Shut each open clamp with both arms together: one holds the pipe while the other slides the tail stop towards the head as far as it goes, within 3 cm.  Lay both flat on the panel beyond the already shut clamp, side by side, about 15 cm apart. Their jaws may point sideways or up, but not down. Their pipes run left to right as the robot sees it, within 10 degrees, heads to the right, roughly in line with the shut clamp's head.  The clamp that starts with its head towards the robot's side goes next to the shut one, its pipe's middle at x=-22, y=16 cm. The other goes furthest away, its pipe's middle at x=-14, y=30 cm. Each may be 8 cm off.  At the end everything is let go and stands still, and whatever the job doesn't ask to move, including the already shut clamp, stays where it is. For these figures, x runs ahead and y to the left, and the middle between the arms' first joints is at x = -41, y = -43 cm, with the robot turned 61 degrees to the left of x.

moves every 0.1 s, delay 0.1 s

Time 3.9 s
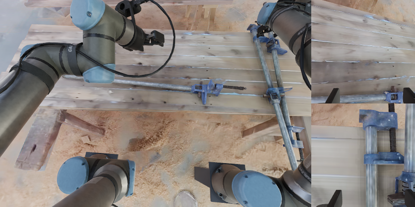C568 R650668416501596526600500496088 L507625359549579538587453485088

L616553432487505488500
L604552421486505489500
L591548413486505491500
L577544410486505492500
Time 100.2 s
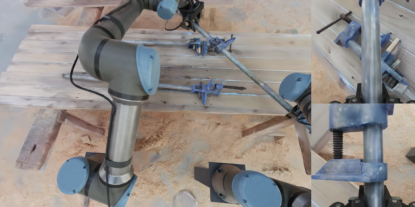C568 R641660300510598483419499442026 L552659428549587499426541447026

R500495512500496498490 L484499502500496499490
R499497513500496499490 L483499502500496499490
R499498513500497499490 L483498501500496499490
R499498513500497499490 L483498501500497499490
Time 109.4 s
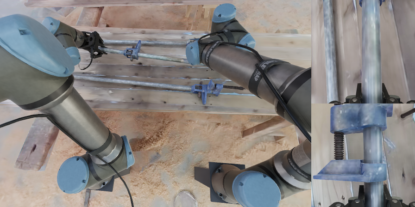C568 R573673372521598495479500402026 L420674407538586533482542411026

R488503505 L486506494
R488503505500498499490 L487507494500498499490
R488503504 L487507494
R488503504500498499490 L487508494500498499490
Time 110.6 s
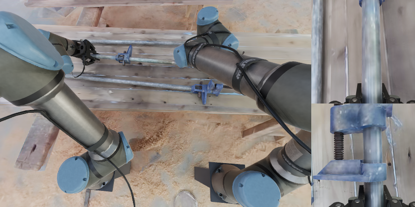C568 R562678376522597496484500401026 L408680402537586535488542410026

R499510500 L500505499
R499509500 L500505499
R500509500500500501490 L501504499500500501490
R500508500 L501504499
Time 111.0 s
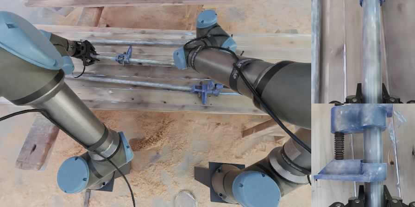C568 R562681376522598496485500401026 L408681402536586536488542410026

R500507500 L501504499
R500506500 L501503500
R500506500500500501490 L501504500
R500506500 L501503499500501500490
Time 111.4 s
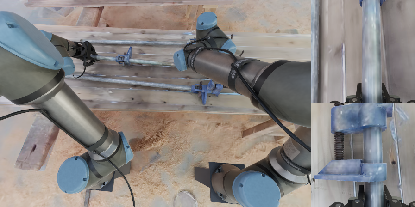C568 R562683376521598496485500401026 L407682402535587536487542410026

R500505500 L501503500
R500504500 L501503499
R500504500 L501503500500500501490
R500504500 L501502500
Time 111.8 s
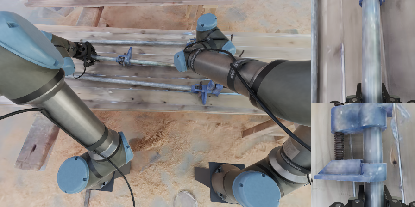C568 R562684376520598497485500401026 L407682402535587536487542410026

R500503500500500501490 L501502500
R501503499 L502502499
R501503499 L502503499
R501504500 L502503499
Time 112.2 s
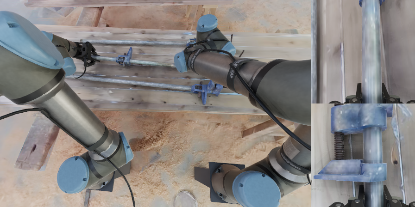C568 R562685376519598497485500401026 L407682402534587536486542410026

R500504499 L501503499
R500505499 L501502499
R500505499 L501502500
R500505499 L501502500
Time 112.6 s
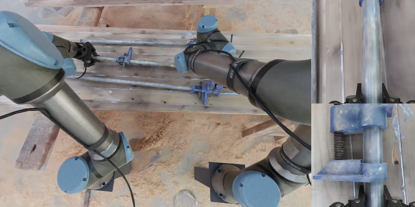C568 R562686376519598497485500401026 L407683402534587536486542410026

R500505499500500501490 L501502500
R500504499
R500504498
R500503498
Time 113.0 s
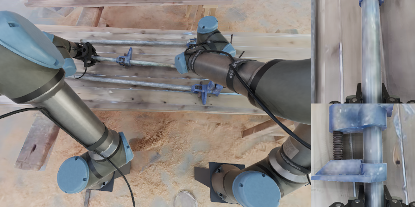C568 R562687377518598498485500401026 L407683402534587536486542410026

R500503498
R500503498
R500503498
R500503498
R500503498
R500503498
R500503498499500500517
R500502498499500500517
R500502498499500500517
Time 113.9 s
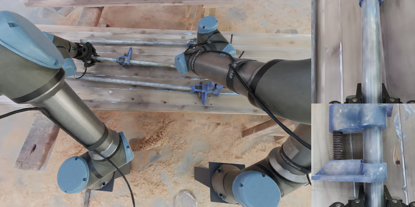C568 R561687376518598497485500401030 L407683402534587536486542410026

R501502499500500500513
hold
hold
hold
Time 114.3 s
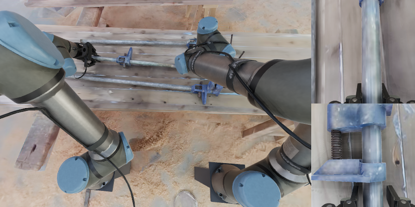C568 R561687376518598497485500401043 L408683402534587536486542410026

hold
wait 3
R498493500500500500521
R496486501500500500521
R490470502500500500520
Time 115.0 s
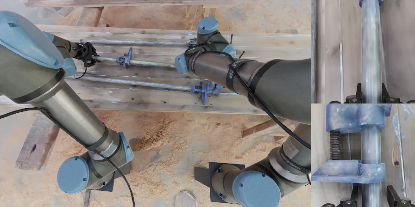C568 R561686376518598497485500401056 L408683402534587536486542410026

R486459503500500500508
R484453503
R485455503
R490471502
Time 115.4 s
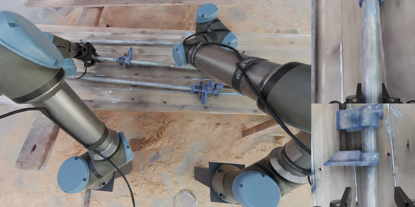C568 R557671377519598496485499401064 L408683402534587536486542410026

R495487502
R499498501
R499498501
hold
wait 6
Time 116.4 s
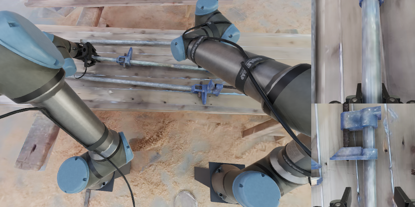C568 R556668377518598497485500401064 L408683402534587536486542410026

hold
R488500506501500501500
R457500519502500505500
R413500536504500510500
R371501545505500514500
R341501542505500517500
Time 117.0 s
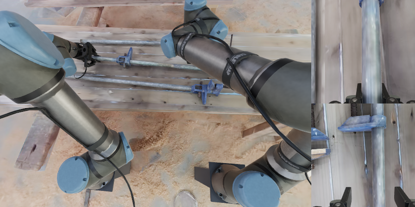C568 R529667388508600502484503401064 L408683402534587536486542410026

R392503523503500511500
R387503514501500512500
R373503506500500514500
R388503504500499512500
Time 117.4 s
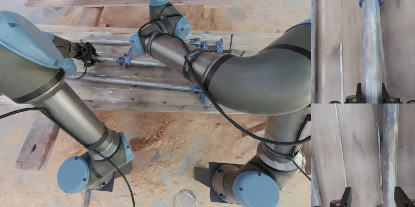C568 R481667397490599505484503401064 L408683402534587536486542410026

R406505494499499510500
R417504491499499509500
R416503490499499510500
R465503494499499504500
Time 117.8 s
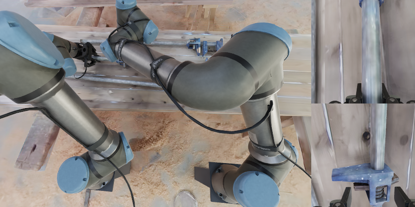C568 R447667395477597504485500401064 L408683402534587536486542410026

R492503498
R500503500
R500503500
R500502500
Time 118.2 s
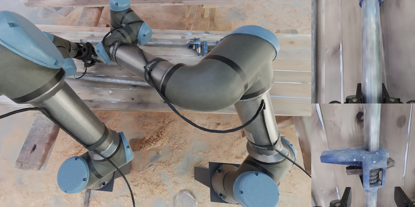C568 R445668394476597503485500401064 L408683402534587536486542410026

R501503500
R501503500
R501502500
R501502500
R501503500
R501503500
R501502500
R501503500
R501503500
R501502500
R501502500
R501503500
R501502500
R501502500
R501502500
R501502500
R501502500
R501502500
R500502500
R500502500
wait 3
R498506500
R497511500
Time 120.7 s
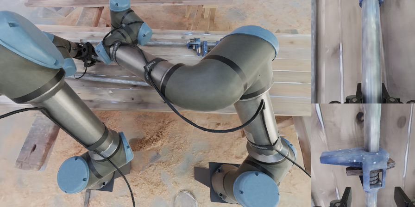C568 R445668394476597503485500401064 L408683402534587536486542410026

R496515500
R497510500
R497509500
R497508500
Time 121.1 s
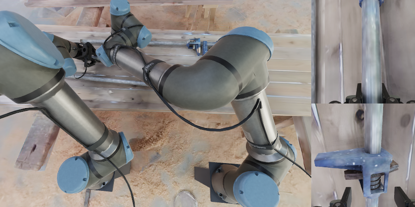C568 R444672394476597503485500401064 L408683402534587536486542410026

R496509500
R497509500
R497509500
R497508500
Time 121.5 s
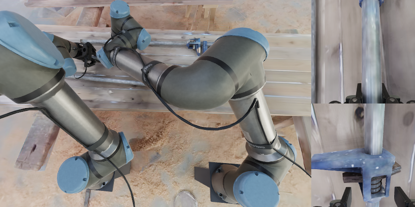C568 R443676395476597503485500401064 L408683402534587536486542410026

R497508499
R498507499
R498506500
R498506500
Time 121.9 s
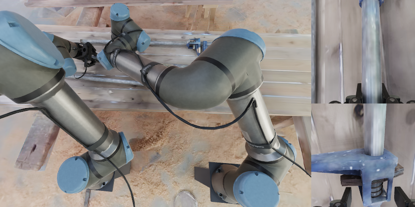C568 R443678395476597503485500401064 L408683402534587536486542410026

R498505500
R498504500
R499503500
R499504500
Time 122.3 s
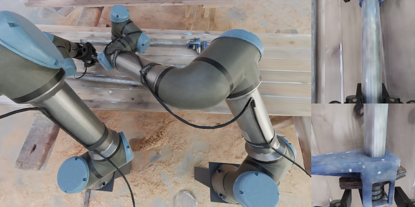C568 R442680395476597503485500401064 L408683402534587536486542410026

R498503499
R498504499
R499503499
R499503500
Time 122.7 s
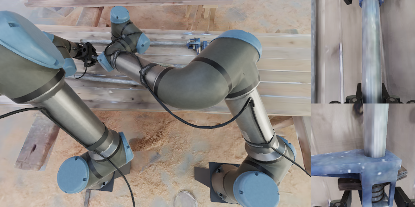C568 R442681395476597503485500401064 L408683402534587536486542410026

R499503500
R499503500
R499502500
R499502500
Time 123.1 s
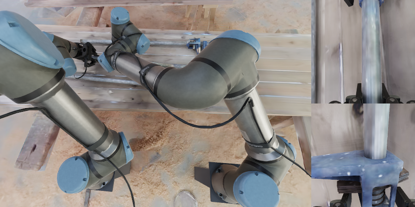C568 R442682395476597503485500401064 L408683402534587536486542410026

R499503500
R498503500
R498503500
R498501500
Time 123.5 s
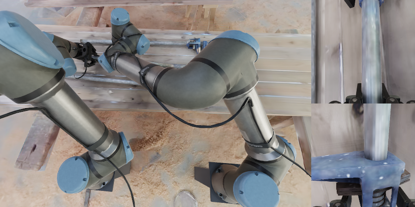C568 R442683395476597503485500401064 L408683402534587536486542410026

R499500500500500500460
R499500500500500500460
R499500500500500500460
R499500500500500500460
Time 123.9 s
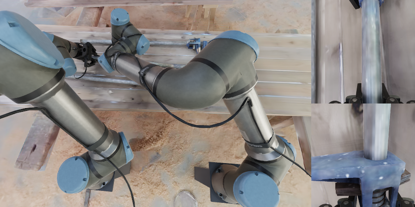C568 R442683395476597503485500401045 L408684402534587536486542410026

R500498499500500500460
R499498499500500500460 L500497500
R500498499500500500460 L500498499
R499498499500500500460 L500498499
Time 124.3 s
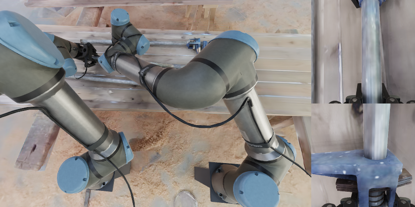C568 R442683395477597503485500401041 L408684402534587535486542410026

R499498499500500500460
R499498499500500501460 L500498500
R499498499500500501460 L500498500
R499498500
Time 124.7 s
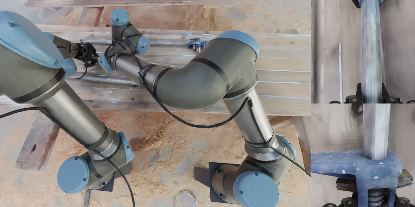C568 R442683394476597503485500401041 L408684402534587536486542410026

R499498500
R499498500
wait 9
R501499499
R502499499
R505499499
R508499498
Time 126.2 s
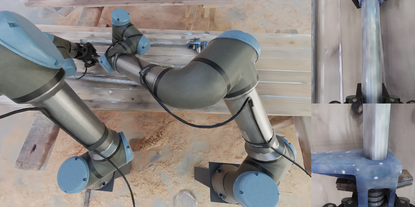C568 R442683394476597503485500401041 L408683402535587536487542410026

R513499498
R516500497
R517500497 L498500501
R518500497 L498500501
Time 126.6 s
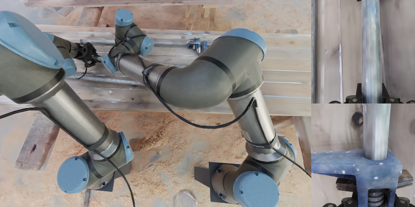C568 R447683394476597503485500401041 L408683402535587536487542410026

R517500497 L498500501
R517500497 L498500501
R517500497 L498500501
R518500497 L498500501
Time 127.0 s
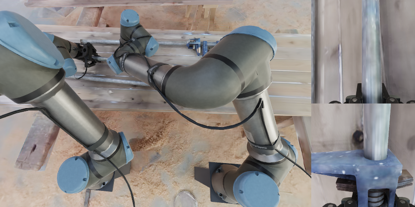C568 R453683393476597503485500401041 L408683402535587536487542410026

R518500497 L498500501
R518500497 L498500501
R517500497 L498500501
R517500497 L498500501
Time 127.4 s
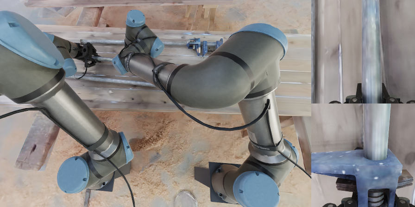C568 R459683392476597503485500401041 L408683402535587536487542410026

R517500497 L498500501
R518500497 L498500501
R518500497 L498500501
R518500497 L498500501
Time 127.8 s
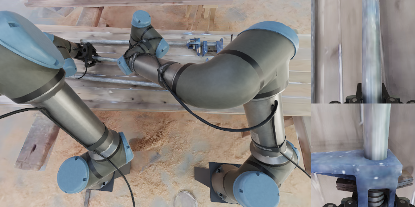C568 R465683391476597503485500401041 L408683402535587536487542410026

R517500497 L498500501
R517500497 L498500501
R517500497 L498500501
R518500497 L498500501
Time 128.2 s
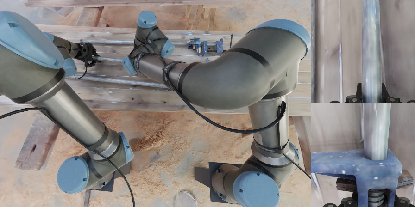C568 R470683390476597503485500401041 L408683402535587536487542410026

R518500497 L498500501
R518500497 L498500501
R517501497 L498500501
R517501497 L498500501
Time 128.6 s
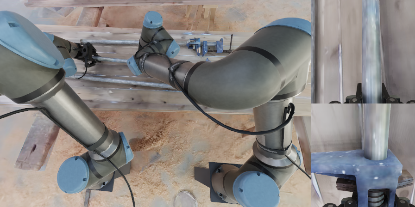C568 R476684389476597503485500401041 L408683402535587536487542410026

R518501497 L498500501
R518501497 L498500501
R518501497 L498500501
R518501497 L498500501
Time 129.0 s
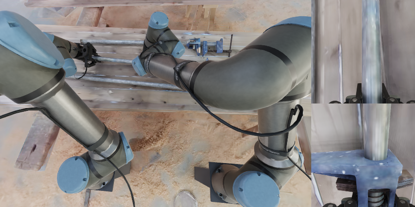C568 R482684388475597503485500401041 L408683402535587536487542410026

R519501497 L498500501
R518501497 L498500501
R518501497 L498500501
R518501497 L498500501
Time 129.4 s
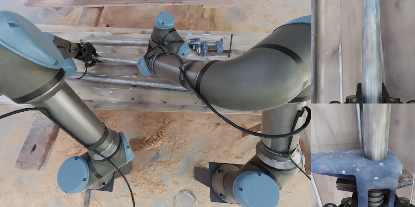C568 R488684387475597503485500401041 L408683402535587536487542410026

R519501497 L498500501
R518501497 L498500501
R518501497 L498500501
R518501497 L498500501
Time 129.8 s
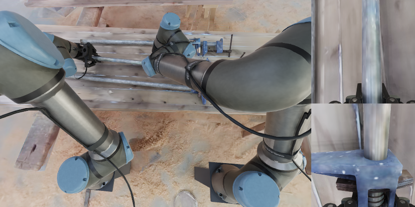C568 R493684387475597503485500401041 L408683402535587536487542410026

R519501497 L498500501
R519501497 L498500501
R519501497 L498500501
R518501497 L498500501
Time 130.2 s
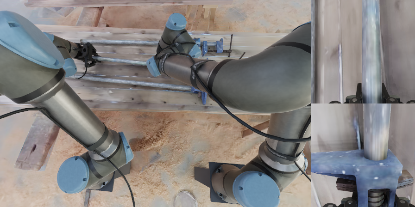C568 R499684386475597503485500401041 L408683402535587536487542410026

R518501497 L498500501
R518501497 L498500501
R519501497 L498500501
R518502497 L498500501
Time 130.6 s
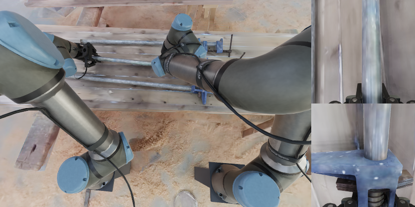C568 R505684385475597503485500401041 L408683402535587536487542410026

R518502497 L498500501
R518502497 L498500501
R519502497 L498500501
R519501497 L498500501
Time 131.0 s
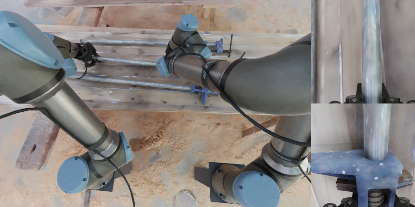C568 R511684384475597503486500401041 L408683402535587536487542410026

R520501497 L498500501
R519501497 L498500501
R519501497 L498500501
R518501497 L498500501
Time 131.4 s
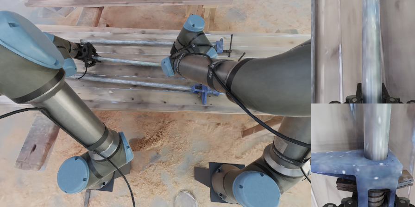C568 R517685383475597503486500401041 L408683402535587536487542410026

R519502497 L498500501
R518502497 L498500501
R519501497 L498500501
R519501497 L498500501
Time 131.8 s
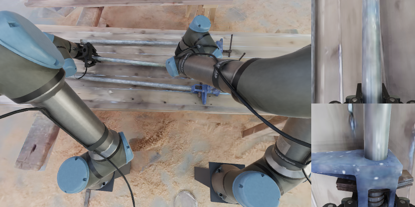C568 R523685382475597503486500401041 L408683402535587536487542410026

R519501497 L498500501
R519501498 L498500501
R519501498 L498500501
R519501497 L498500501
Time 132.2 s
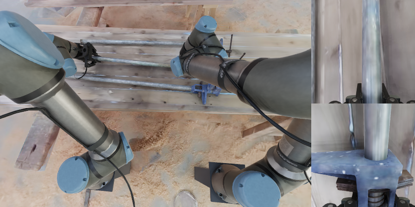C568 R529685381475597503486499401041 L408683402535587536487542410026

R519501497 L498500501
R519501497 L498500501
R518501497 L498500501
R517501498 L498500501
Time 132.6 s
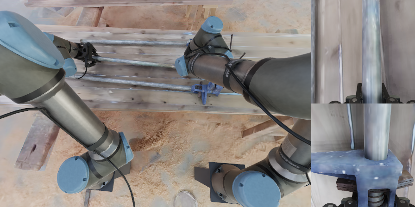C568 R534685380475597503486500401041 L408683402535587536487542410026

R516501498 L498500501
R515501498 L498500501
R514501498 L498500501
R510501498 L498500501
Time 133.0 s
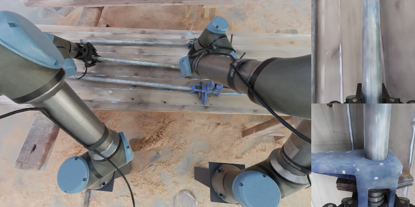C568 R539685380475597503486500401041 L408683402535587536487542410026

R509501498 L498500501
R509501498 L497500501
R511501498 L497500501
R510501498 L498500501
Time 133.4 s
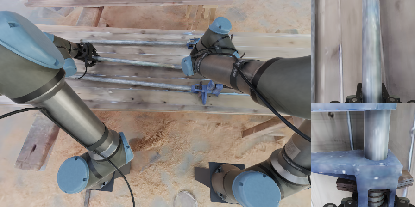C568 R541685379475597503486500401041 L408683402535587536486542410026

R509501498 L497500501
R508501499 L497500501
R508501499 L497500500
R508501499 L497500500
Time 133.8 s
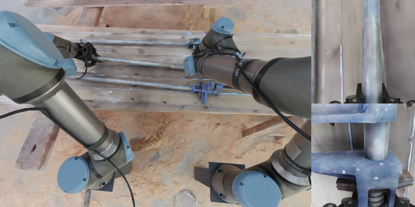C568 R544686379475597503486500401041 L408683402535587536487542410026

R507501499 L497500500
R507501499 L497501500
R506501499 L497501500
R506501499 L497501500
